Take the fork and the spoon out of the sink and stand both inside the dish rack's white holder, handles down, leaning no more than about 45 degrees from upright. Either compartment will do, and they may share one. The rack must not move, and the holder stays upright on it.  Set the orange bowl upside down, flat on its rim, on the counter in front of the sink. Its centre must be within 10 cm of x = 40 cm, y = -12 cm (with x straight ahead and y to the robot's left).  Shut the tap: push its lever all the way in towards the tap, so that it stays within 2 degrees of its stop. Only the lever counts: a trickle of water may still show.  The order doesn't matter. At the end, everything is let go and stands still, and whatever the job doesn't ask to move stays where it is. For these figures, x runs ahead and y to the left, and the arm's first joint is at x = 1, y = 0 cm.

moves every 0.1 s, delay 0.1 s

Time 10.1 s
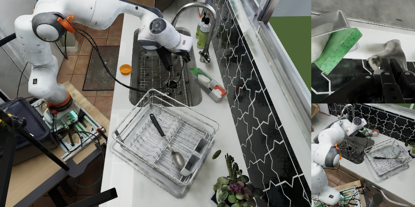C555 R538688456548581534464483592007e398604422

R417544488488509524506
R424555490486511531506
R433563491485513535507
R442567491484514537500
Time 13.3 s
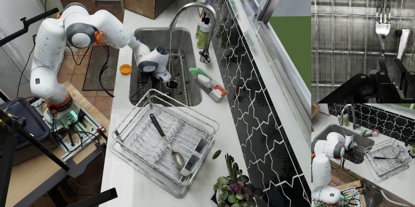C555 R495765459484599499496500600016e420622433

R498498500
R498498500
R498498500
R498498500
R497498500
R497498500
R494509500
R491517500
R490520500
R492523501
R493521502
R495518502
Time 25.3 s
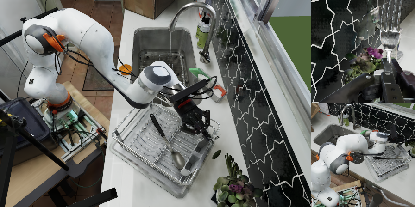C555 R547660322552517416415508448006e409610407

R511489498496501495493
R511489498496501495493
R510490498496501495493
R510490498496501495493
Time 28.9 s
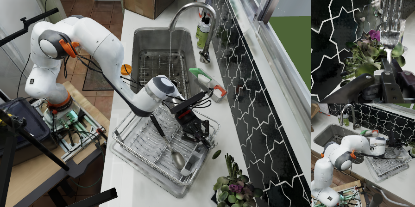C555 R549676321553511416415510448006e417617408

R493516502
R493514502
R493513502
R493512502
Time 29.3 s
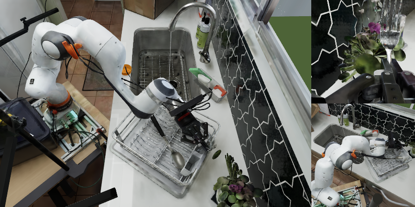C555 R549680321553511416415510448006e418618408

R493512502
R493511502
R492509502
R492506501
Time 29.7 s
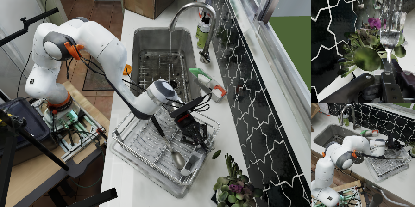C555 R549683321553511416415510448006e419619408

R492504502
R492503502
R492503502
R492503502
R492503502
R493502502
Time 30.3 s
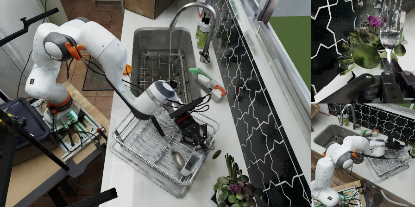C555 R549684321553511416415510448006e420619408

R494500502
R496498502
R496497501
R496496501
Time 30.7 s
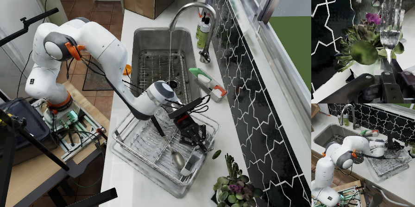C555 R548684321552511415415510449006e419619408

R496496501
R496496501
R496496501
R496496501
R497497501
R497498501
R498499501
hold
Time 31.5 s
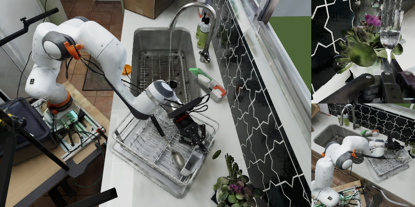C555 R547684321552511415415511449006e419618408

hold
hold
hold
R501500501500500500533
R501500501500500500533
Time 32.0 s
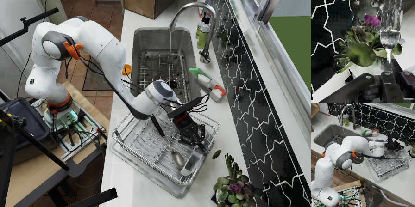C555 R547684321552511415415510449007e419618408

R501500501500500500531
R501500501500500500521
R500501501500500501512
hold
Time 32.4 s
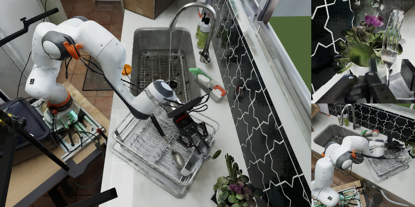C555 R547683321552511415415511449039e418618408

hold
hold
hold
hold
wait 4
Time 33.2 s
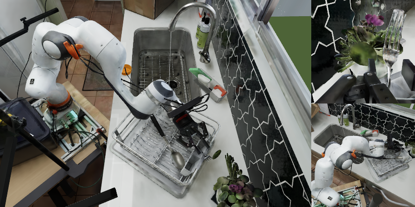C555 R547684322552511416415510449039e418618408

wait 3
R495494508
R489488517
R480479530502501500500
R472472539503501501500
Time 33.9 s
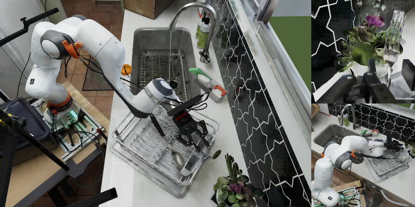C555 R546681325553511416415510448039e415615409

R461465545511502505500
R451462545518502509500
R441457545527502514500
R438458543532500516500
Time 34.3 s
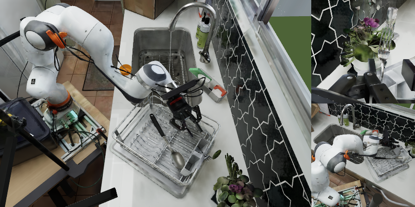C555 R536671337548527416412510453039e401606411

R451468534526498513500
R455473540527501510495
R457481546530504510495
R461489558532512508495
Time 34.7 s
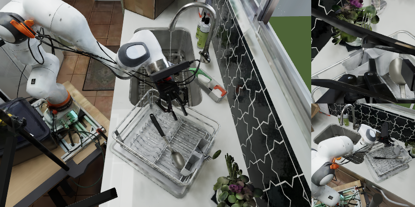C555 R521660348540556428410512459034e381598412

R465492567531518505500
R475501575529525501500
R485507578527531498500
R493512579525537495500
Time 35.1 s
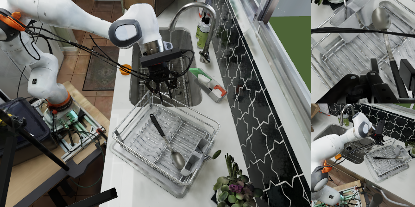C555 R507660375521581445402517488034e375597414

R499515579523541494500
R504517579522543493495
R507518580522544494495
R508518581523545494494
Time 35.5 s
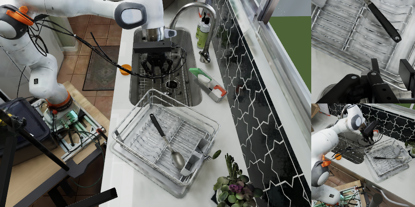C555 R503665398507591458405520526029e377597416

R508517581523545494500
R508518580522545494500
R507520578521545494500
R508527572518544495500
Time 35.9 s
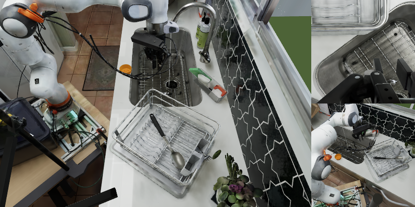C555 R500671424499598481426512566026e382598419

R509533566516543495500
R513547557513541495500
R515558550510540495500
R517570541506538495500
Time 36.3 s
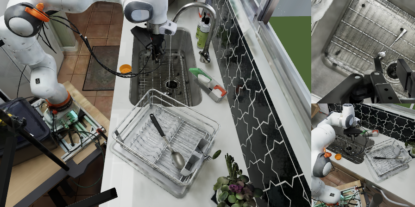C555 R499682443497600496458502590026e385599421

R518578535504537496500
R519584530502535497500
R520586527502534497500
R522586523501530497500
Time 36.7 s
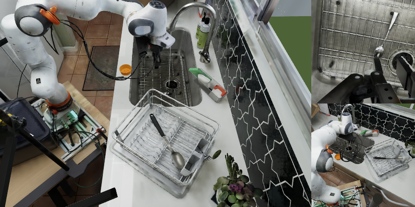C555 R500705453498600499489501599026e391602424

R524586521501527498500
R525583518501521498500
R527581517501517498500
R528579514501513497500
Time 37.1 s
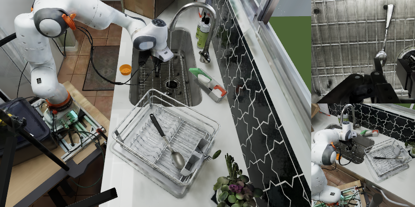C555 R502732459498600499509501600026e404609430

R529579513501510497500
R530577512500507497500
R532576511500506498500
R531564510500505498500
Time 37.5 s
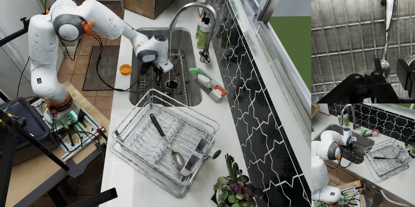C555 R504751462498600499513501599026e413616434

R530554509501505497500
R527535507501505497500
R524520505501505497500
R521510503500504497500
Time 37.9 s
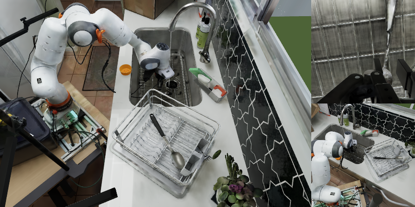C555 R507763463497600499513501599026e421623436

R520505502500504497500
R517505501500504497500
R516506501500504498500
R515507500500504498500
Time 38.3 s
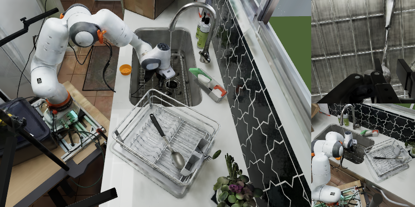C555 R508763464498600500513501599026e421624437

R515507500500504498500
R515507500500504498500
R515507500500504498500
R515507500500504498500
R513507500500504498500
R510506499500503498500
R507504498
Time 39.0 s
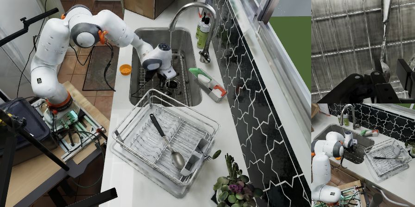C555 R511764464499600500516500599026e422626437

R504502498
R503500499
R503500499
R503500498
R502500498
R502500498
R502500498
R502500498
R502500498
R502500499
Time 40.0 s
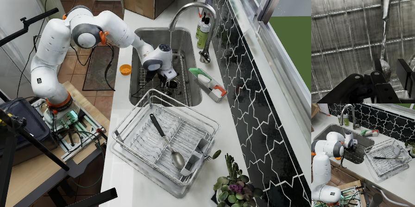C555 R512764464500600500517500599026e423626437

hold
hold
hold
hold
R496511502
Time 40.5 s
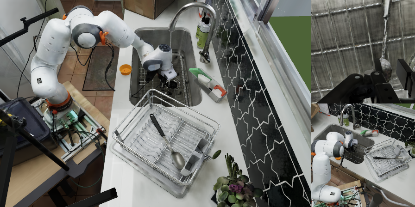C555 R512764464500600500517500599026e423627438

R493519503500499500500
R492522503
R492523502
R494520501
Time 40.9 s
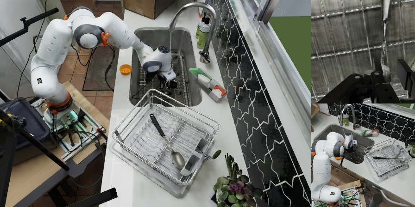C555 R511770465500600500516500599026e424629438

R495517500
R496512500
R497509500
R498508501
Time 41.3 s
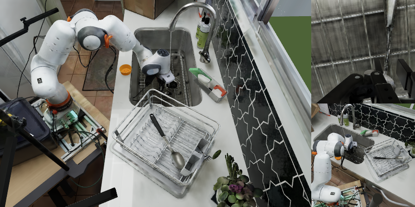C555 R510775465500600500516500599026e426631439

R499508501
R499509501
R499509502
R500506502
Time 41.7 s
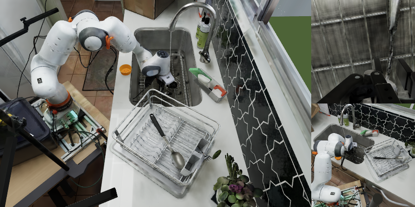C555 R509777464500600499516501599026e427633440

R500503502
R500501502
R500500502
R500499502
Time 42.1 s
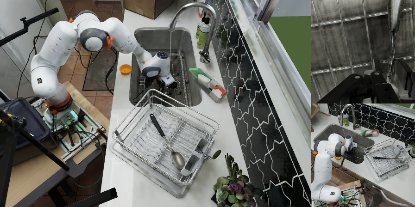C555 R510778464500600499516501599026e427633440

R500500502
R500500502
R499500502
R499500502
R499500502
R499500502
R499500502
R499500502
R499500502500499501473
R499500501500499501473
R500500500500499500477
R500500500500500500487
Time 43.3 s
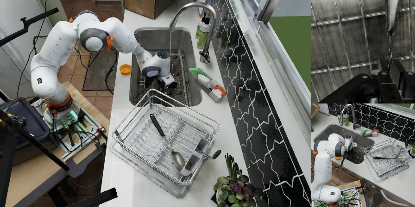C555 R510778465500600500516500599006e427633440

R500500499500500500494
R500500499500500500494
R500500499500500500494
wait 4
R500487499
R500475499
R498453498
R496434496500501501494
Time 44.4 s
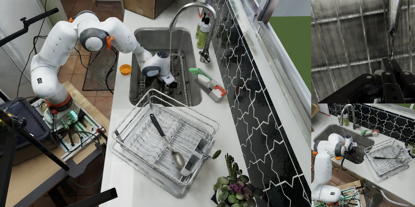C555 R511775466502600500516499599005e426631439

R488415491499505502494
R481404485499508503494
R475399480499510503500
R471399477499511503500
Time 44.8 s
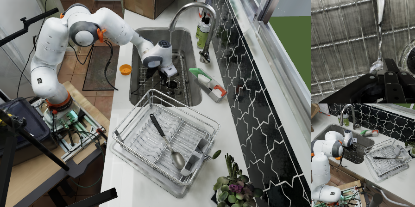C555 R513748465502600501523498597000e416619435

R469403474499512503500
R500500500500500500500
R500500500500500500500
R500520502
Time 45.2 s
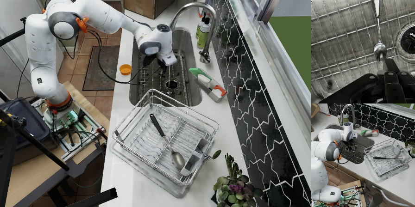C555 R512733463503600502529497596000e409612432

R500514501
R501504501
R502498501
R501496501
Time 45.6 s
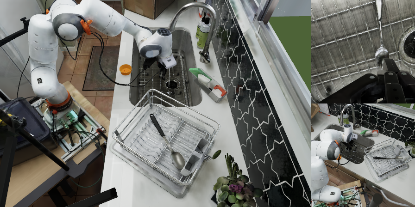C555 R512738463502600501528498596000e411614433

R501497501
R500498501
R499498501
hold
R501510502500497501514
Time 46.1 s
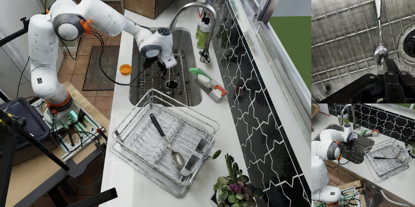C555 R512738463502600501528498596001e411614433

R502521504499495501505
R505535506499493501513
R507545507499491501500
R509545507499491501508
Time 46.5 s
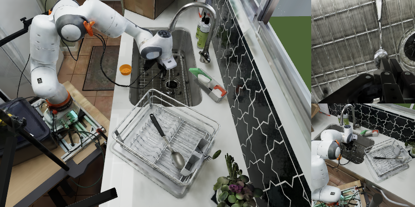C555 R512745464501600501525499597016e414617434

R510546507499491501508
R511546506499491501508
R510538505499492501506
R509538503499493501500
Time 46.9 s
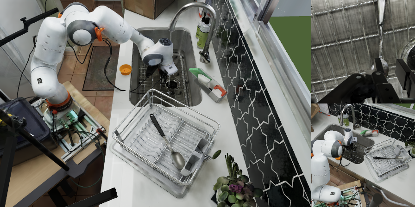C555 R513759466500600500519500598024e421624437

R508536502499495500500
R506527501500496500500
R505525500500496500500
R504522500500497500500
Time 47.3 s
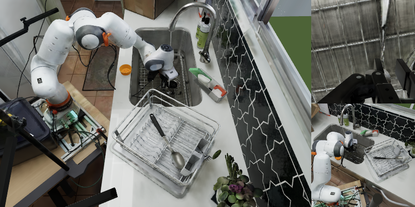C555 R514769466499600500517500599024e426631439

R504519499500497500500
R504518499
R504516499
R504513500
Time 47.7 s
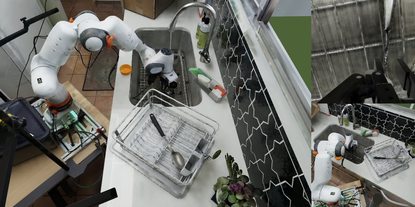C555 R514775466499600499517501599024e428634440

R504508500
R503507500
R503507499
R503508499
